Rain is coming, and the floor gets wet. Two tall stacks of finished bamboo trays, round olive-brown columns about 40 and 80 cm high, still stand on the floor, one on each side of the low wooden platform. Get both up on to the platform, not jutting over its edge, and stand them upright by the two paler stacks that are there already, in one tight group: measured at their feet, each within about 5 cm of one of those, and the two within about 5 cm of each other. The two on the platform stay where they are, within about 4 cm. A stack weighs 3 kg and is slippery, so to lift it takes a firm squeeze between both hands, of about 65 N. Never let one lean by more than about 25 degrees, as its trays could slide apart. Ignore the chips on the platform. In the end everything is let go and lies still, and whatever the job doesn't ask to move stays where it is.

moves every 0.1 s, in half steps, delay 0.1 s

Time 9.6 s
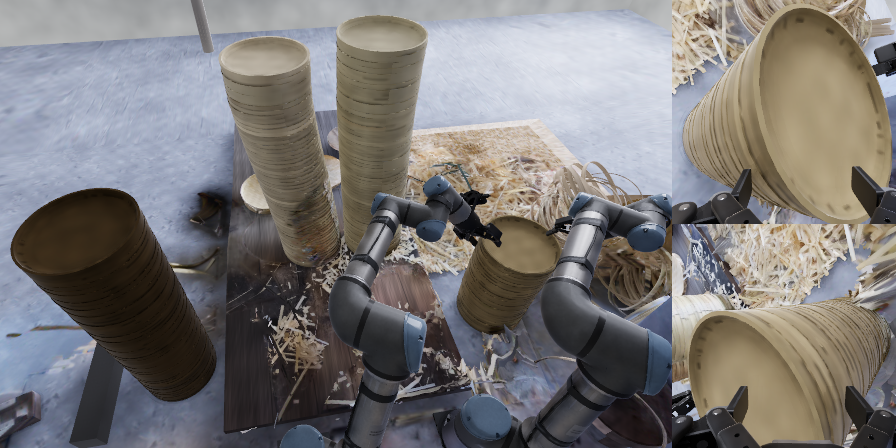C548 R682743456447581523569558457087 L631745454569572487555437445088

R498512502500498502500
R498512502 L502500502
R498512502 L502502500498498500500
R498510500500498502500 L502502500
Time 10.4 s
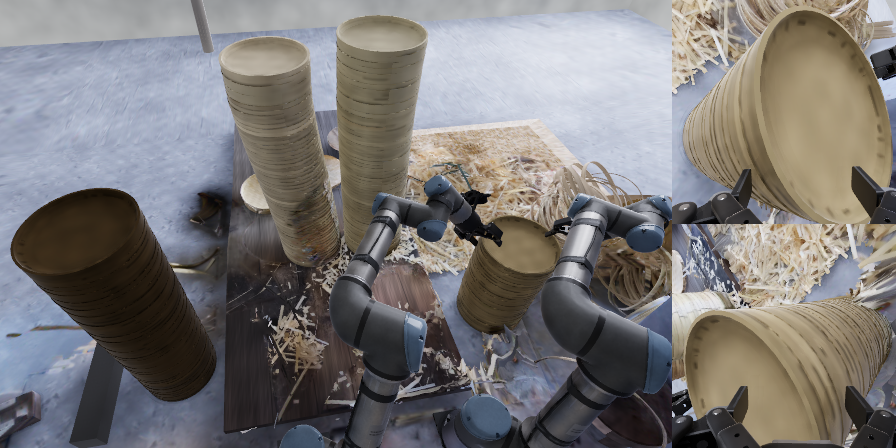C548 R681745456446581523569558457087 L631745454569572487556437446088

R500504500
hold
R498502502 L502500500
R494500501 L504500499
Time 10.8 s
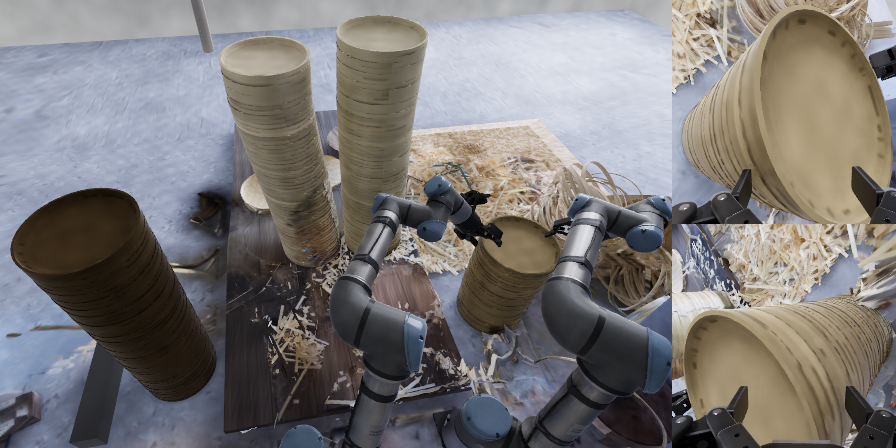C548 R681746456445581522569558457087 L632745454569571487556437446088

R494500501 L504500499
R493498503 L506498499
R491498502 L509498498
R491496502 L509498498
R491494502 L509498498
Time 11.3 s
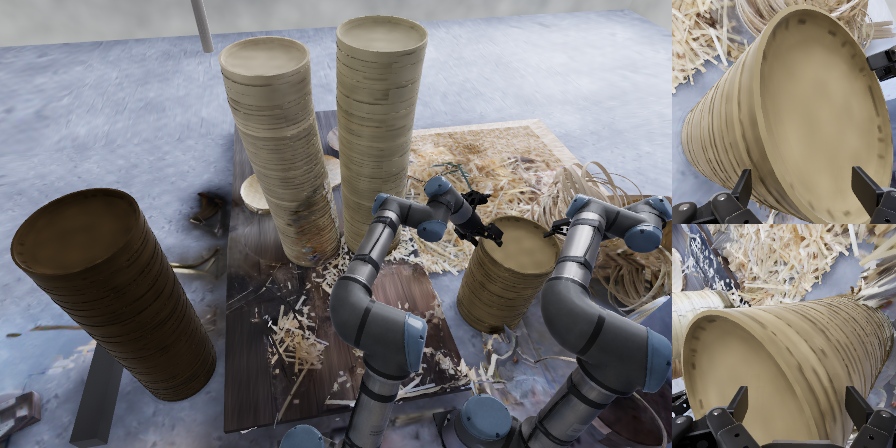C548 R680746456445581522569558457087 L632746454569571487556436447088

R491494502 L509498498
R494494501 L509498498
R494494501 L509498498
R494494501 L509498498
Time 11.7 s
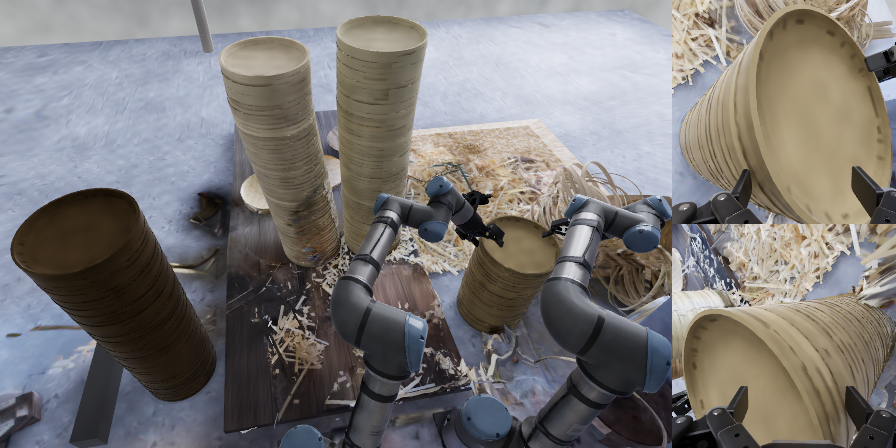C548 R680746456445581522569558457087 L633746454569571487556436447088

R494494501 L507498497
R493494503 L507498497
R493494503 L509496496
R493494503 L509496496
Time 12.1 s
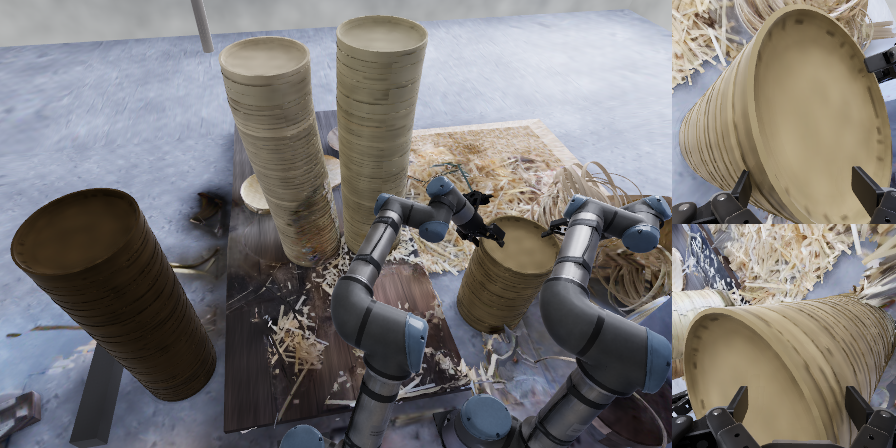C548 R679746456445581522569558457087 L633745454569572487556437447088

R494494501 L509496496
R496494501 L509496494
R496494501 L509498494
R498494502 L507498493
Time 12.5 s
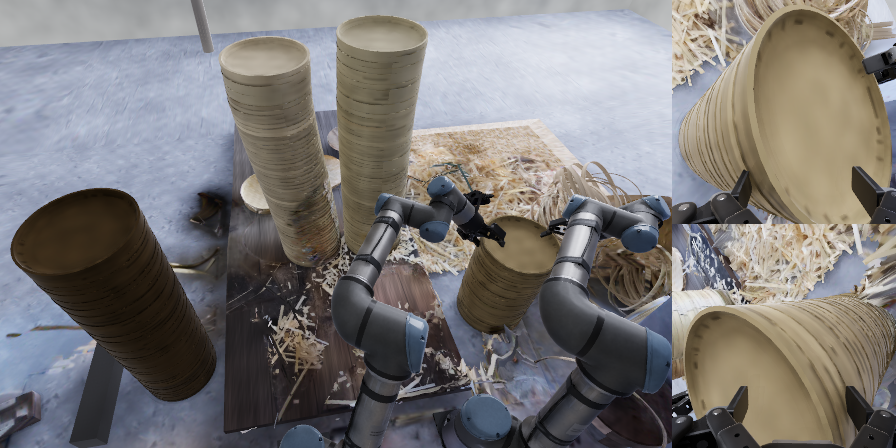C548 R678746456445581522569558457087 L634745454569572487556437447088

R498494502 L507498495
R500496500 L505500495
R500496500 L505500495
L505500495
L505500495
L505500495
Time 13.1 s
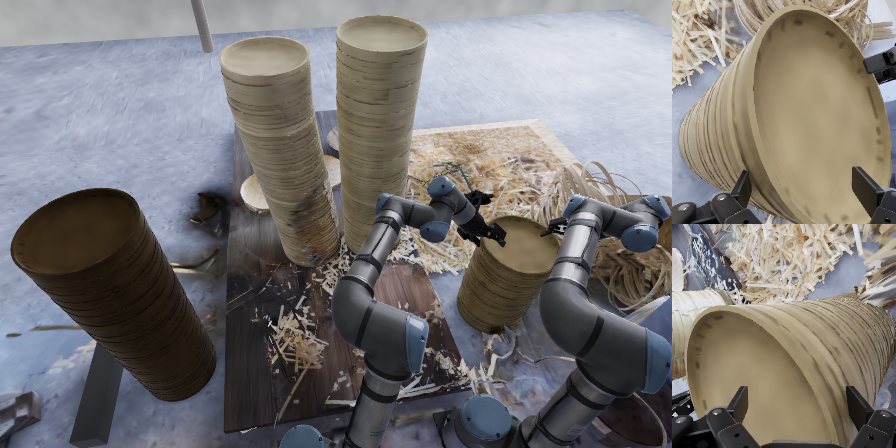C548 R678746456446581522569558457087 L634745454569572487556437447088

L505500495
L505500495
L505498495
L505498495
L505500495
R498500502 L505500495
R496500501 L505498495
R494498501 L507496493
R493498503 L507496493
R493496503 L508492491
R495496503 L510490492500502498500
R495494503502498500500 L510488492
R495492503 L510486492
R495492503 L510484492
R495490503 L510482492
R495490505 L509480494
R495488505 L509478494
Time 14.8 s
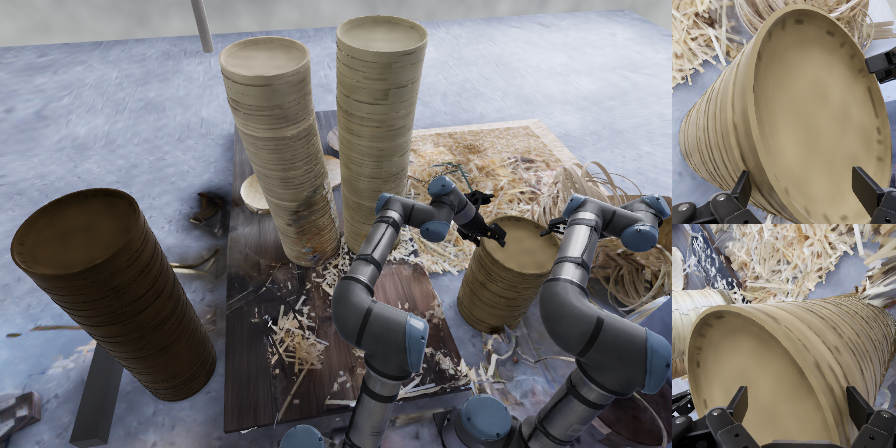C548 R678745456446581522569558458088 L634745454568572487556437447088

R495486505 L509478494
R495486503 L509478494
R495484503 L509476494
R495482503 L510474492
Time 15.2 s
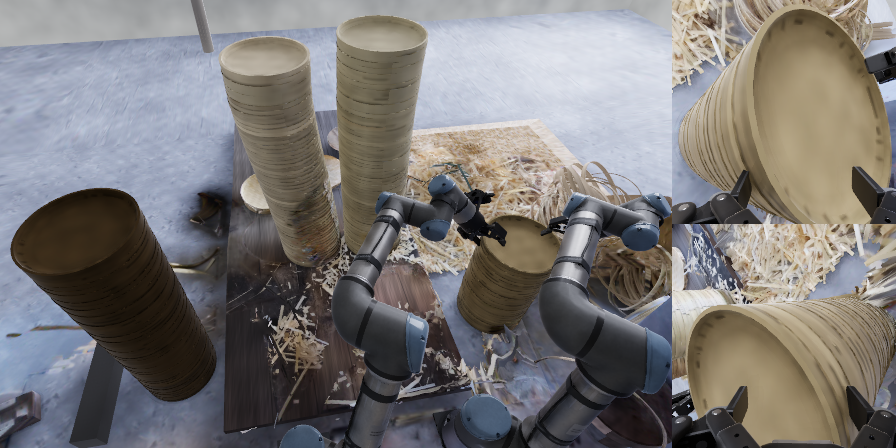C548 R678744456446581522570558458088 L634744454568572487556437447088

R495480503 L510472492
R495480503 L510470492
R495480505 L510472492
R495480505 L510472492
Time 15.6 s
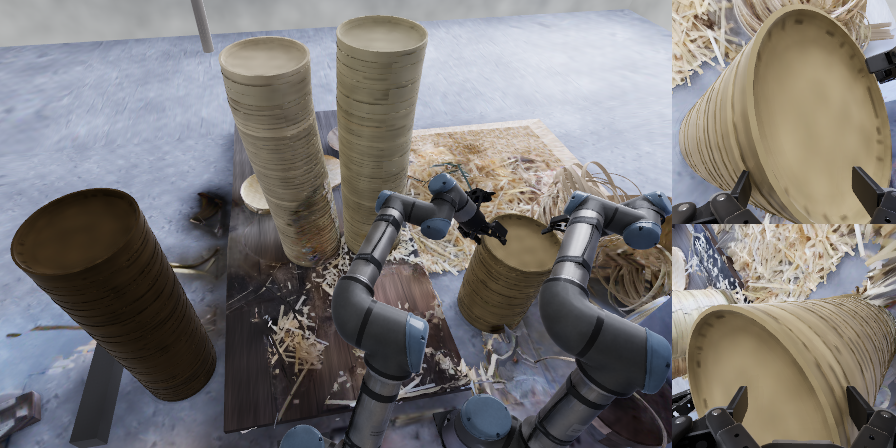C548 R678742456446581522570558458088 L634742454568572487556437447088

R495484505 L510476492
R495488503 L510478492
R495492503 L509482494
R495494503 L509484494
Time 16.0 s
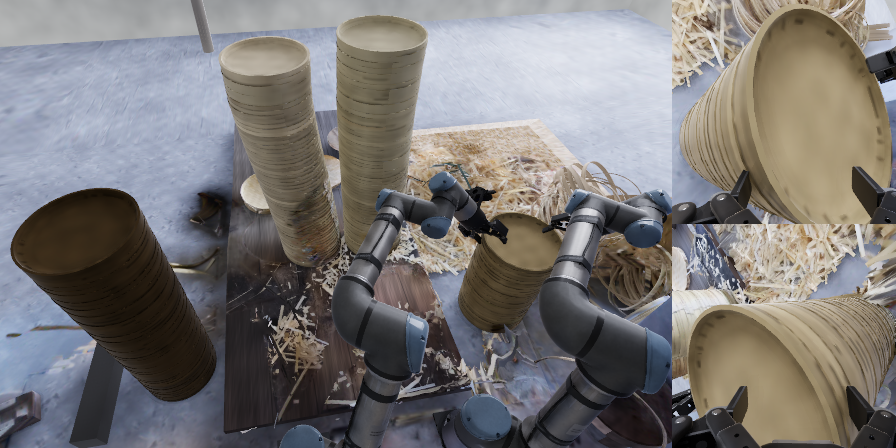C548 R678741456446581522570558458088 L634741454568572487556437447088

R495496503 L509484494
R495496503 L510486492
R495496505 L510486492
R495496505 L510488492
R495496505 L510488492
R495496505 L510488492
R495496503 L510488492
R493496503 L510488492
R493496503 L510488492
R493498503 L510488492
R493496503 L510486492
R493494503 L510484492
R493492503 L510482492
R493490505 L510480492
R493486505 L510478492
R493484505 L510476492
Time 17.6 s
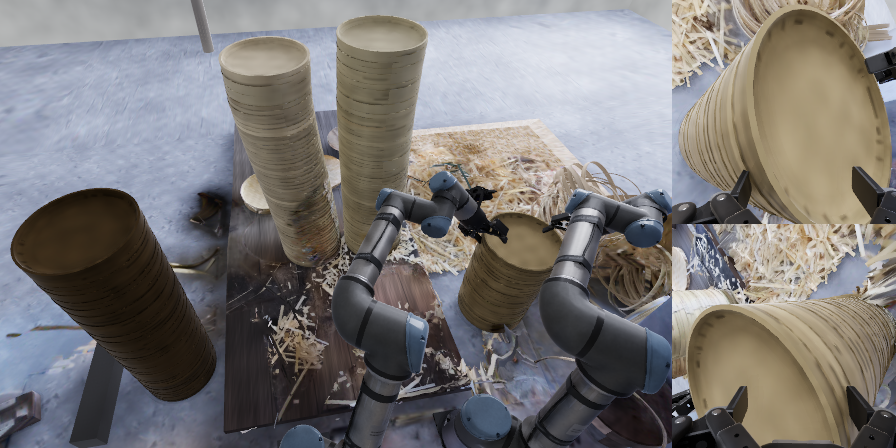C548 R678741456446581522570558458088 L634740454568572487556437447088

R493482505 L510472492
R493480505 L508470491
R491476504 L507468493
R491474506 L506466493
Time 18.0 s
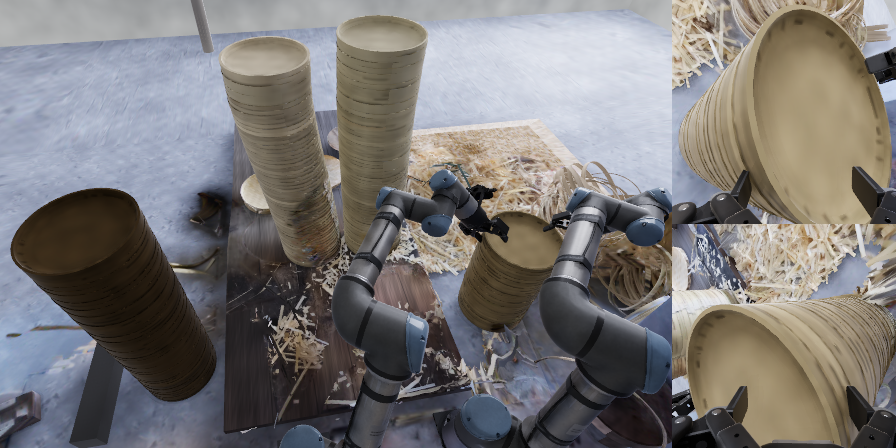C548 R678739456446581522570558458088 L634739454568572487556437447088

R489472506 L506464493
R487470505 L504462493
R485470505 L502460492
R484468507 L501460494
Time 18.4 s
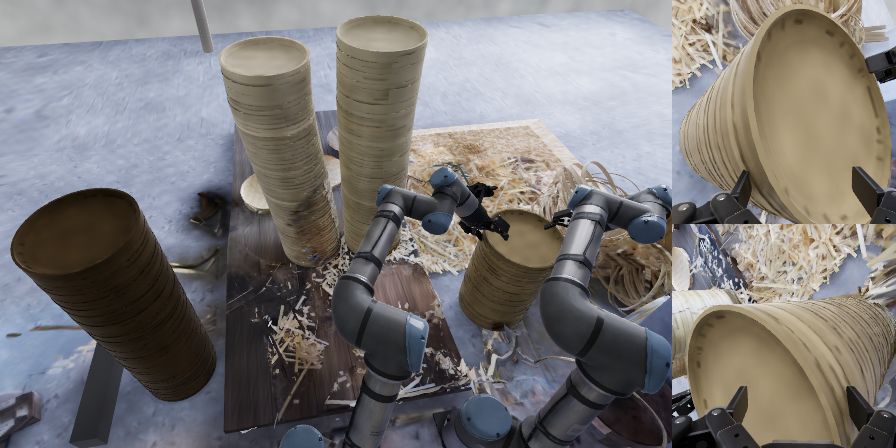C548 R677737456446581522570558458088 L634736454568572487556437447088

R482468507 L499458494
R480466506 L497456493
R478466506 L495456493503500496500
R478464506502498502500 L495454493
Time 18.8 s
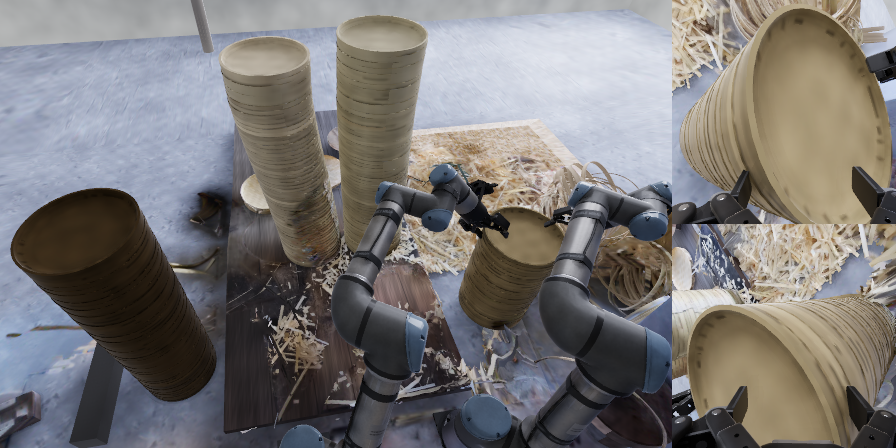C548 R677734457446581522570558458088 L633734454568572487557437447088

R476464507 L493454493
R474464507 L491452492
R472464508502496502500 L489454492
R470466508 L487454491503500496500
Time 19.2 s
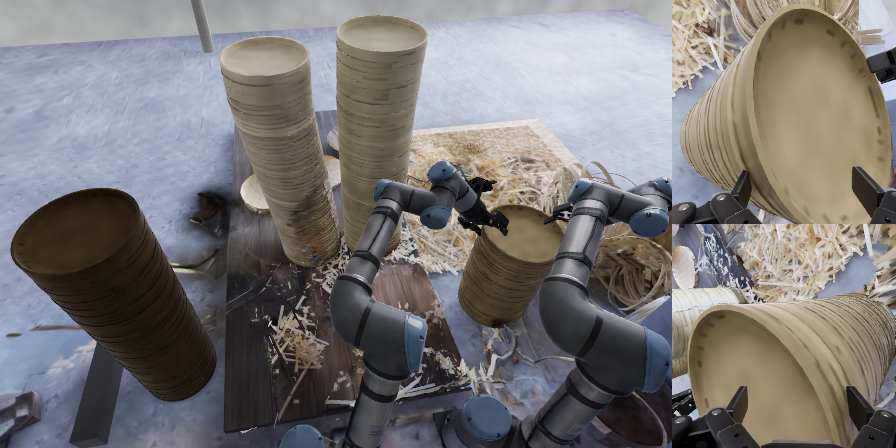C548 R675731457445581522570558458088 L631731454568572487557437447088

R468464508 L486454491
R466466507 L483454492
R463464509502496500500 L481454492503498496500
R461464510 L479454492
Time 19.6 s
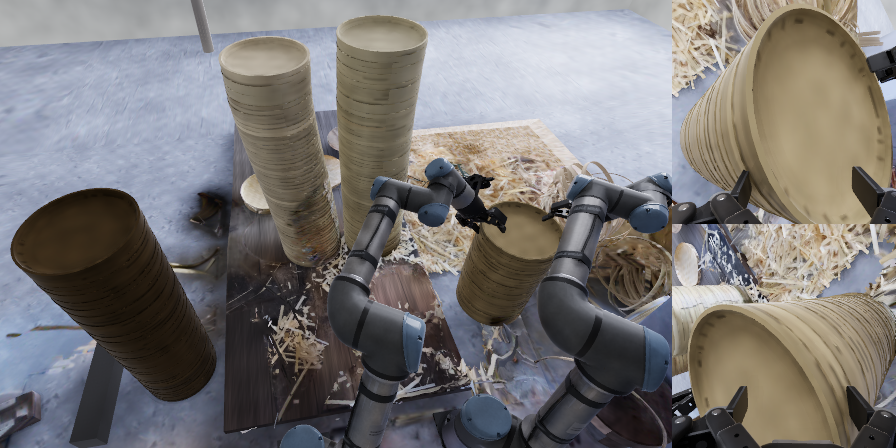C548 R672727457445581521570558459088 L628728454568572488557437448088

R457466510 L475454493
R455468509502496500500 L473458492501498496500
R453470509 L471460492
R453470511502496500500 L471462492501498496500
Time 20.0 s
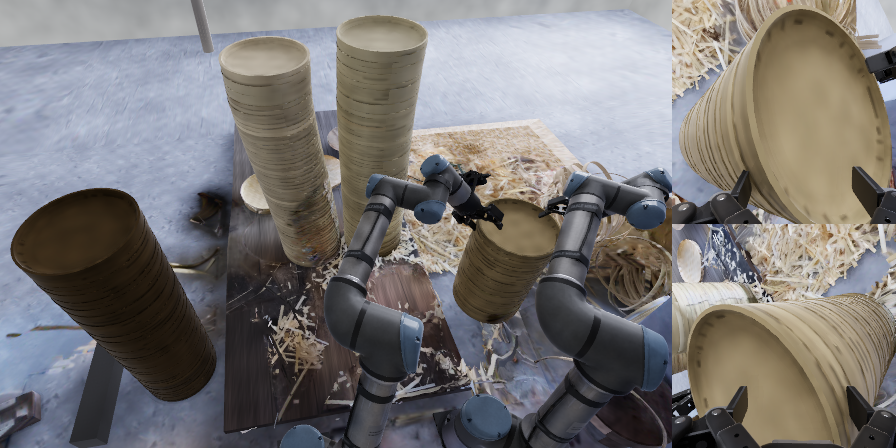C548 R668724458445581520571558460088 L625724454569572489558437448088

R451474510502494502500 L469464492503496496500
R451476510502494502500 L469466492
R449478510502494502500 L467470491
R449478510 L467472493503496496500
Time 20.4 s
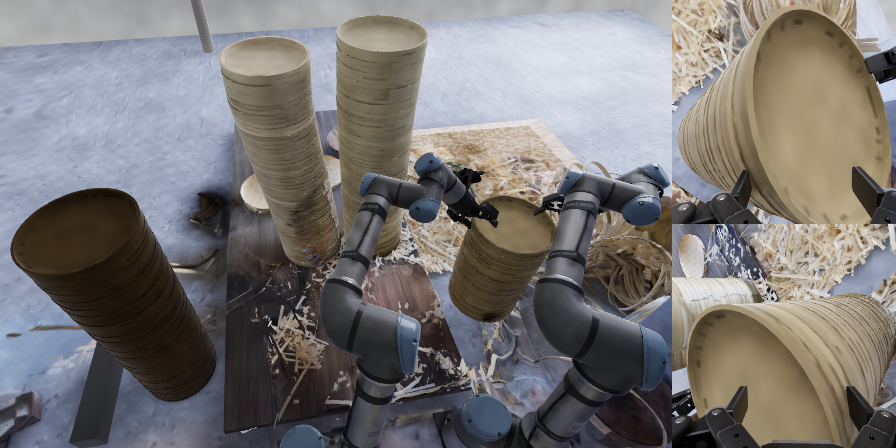C548 R664722459445581519571558461088 L620722454569572490558437449088

R447482509502496500500 L465474493
R447484509502496500500 L465476493
R447488509502494500500 L465478493503496496500
R447490509502494502500 L465480491
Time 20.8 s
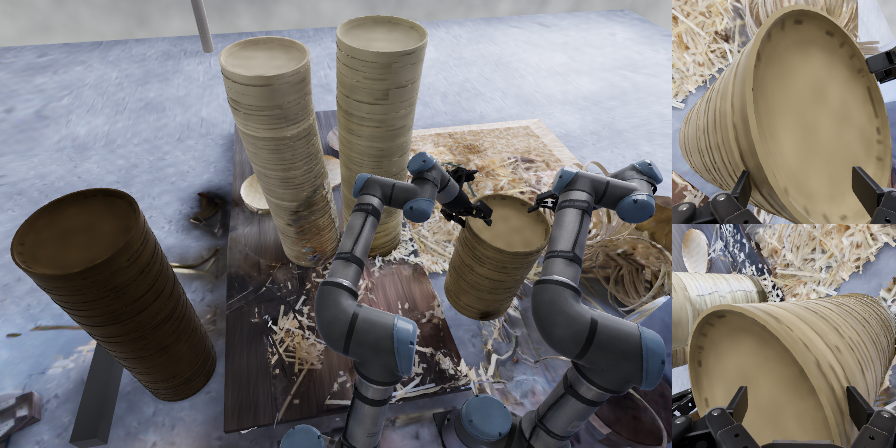C548 R659721460444581518572558463088 L615721454569572492559437450088

R447492509502494502500 L463482490502496498500
R445494511502494502500 L463484492
R443494511502494502500 L461484492502496498500
R443494511502494502500 L461484492502496498500
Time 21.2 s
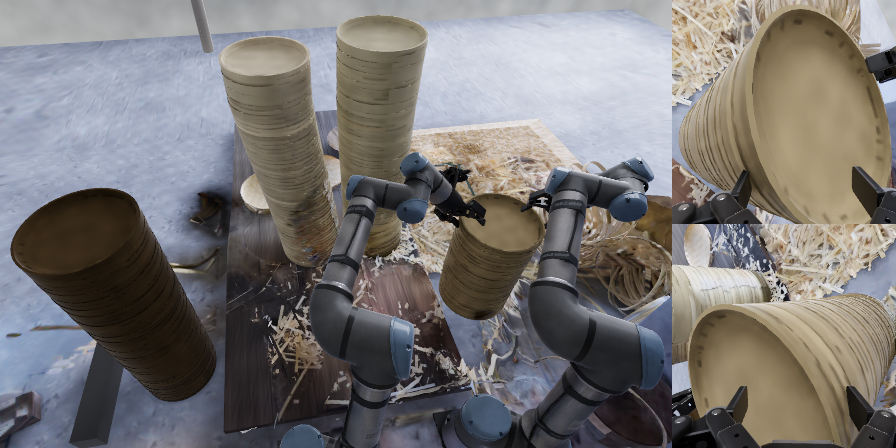C548 R653720461444581517573558464088 L610720454570572493560437452088

R441494510502494502500 L459484492503496496500
R441494510502494502500 L459484492503496496500
R441492510502494500500 L458484493503496496500
R451492508 L471484494
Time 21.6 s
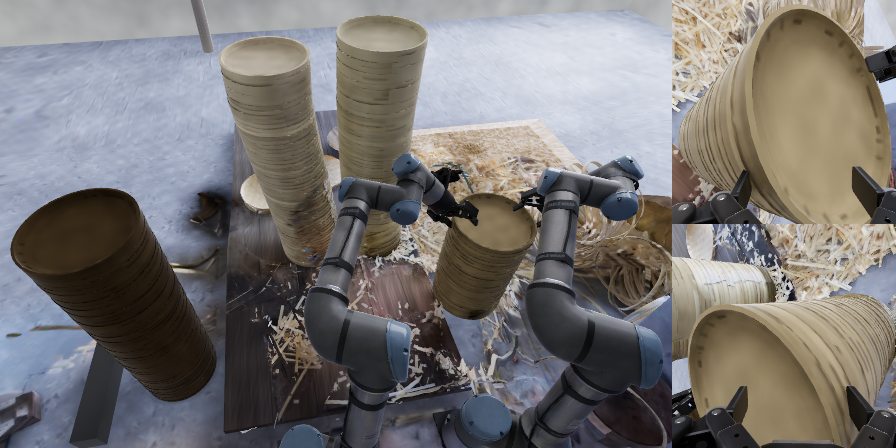C548 R647720462443581516574559466088 L604721454570572495562437453088

R452494506502494500500 L471484494503496496500
R452494506 L471486492
R449494508500494502500 L467486491502496498500
R445494507500494502500 L463484492502496498500
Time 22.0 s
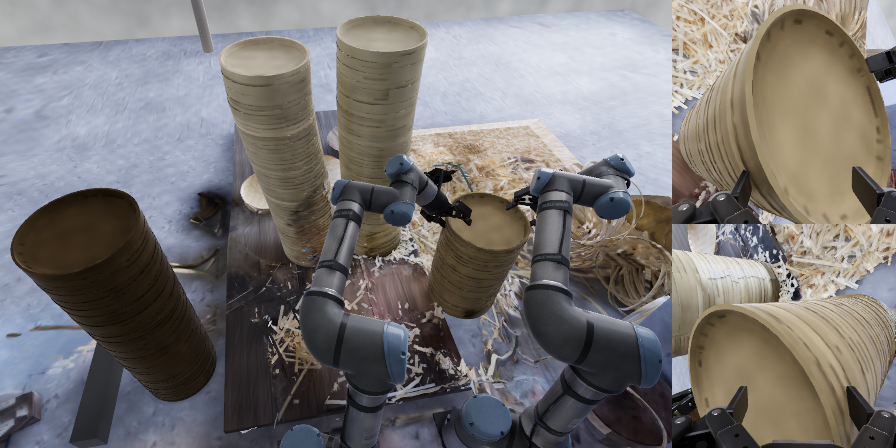C548 R642720463443581515574558468088 L599721454570571496562437454088

R443494509500494502500 L461484492502496498500
R441494508502494502500 L461484492502494498500
R441494508502494502500 L459486492502494498500
R452494506 L471486492
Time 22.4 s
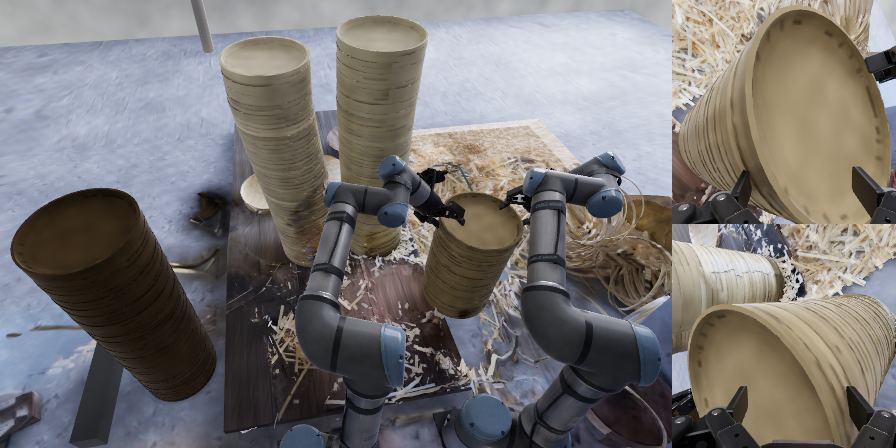C548 R637720463443581513575558469088 L594720454570572498564437456088

R452494506502494502500 L471486494
R452494506502494502500 L469486494503496496500
R447494508502494502500 L467488493
R443494509502494502500 L463488492503496496500
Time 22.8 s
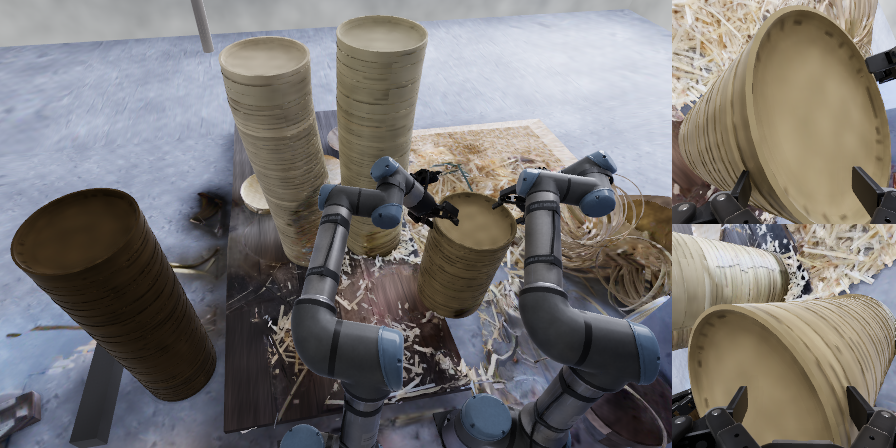C548 R632720464442581512576559471088 L589720454570572499565437457088

R443494509502494500500 L460486494
R441494508502494500500 L460486494502496498500
R441494508500494500500 L460486494502496498500
R452494506 L471486492
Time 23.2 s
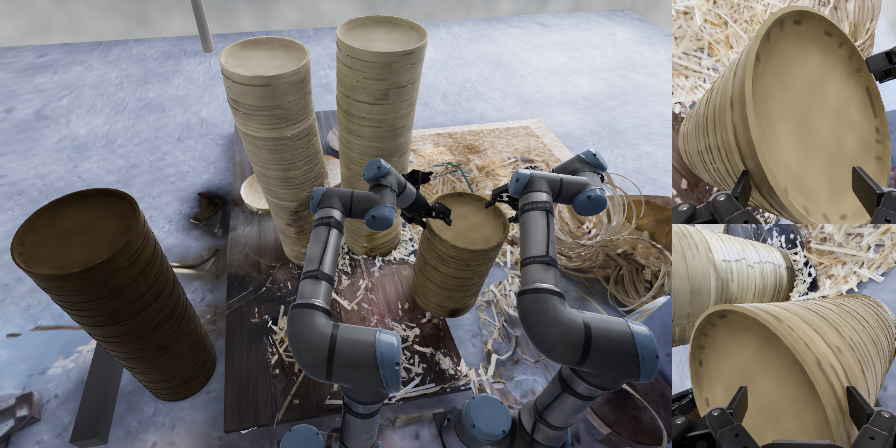C548 R626720465442581511576559473088 L584721454570571501565437459088

R452496506500494502500 L471486492502496498500
R452496506502494502500 L471488492
R448496506502494502500 L467488493502496498500
R445494507502494502500 L465488493502494498500
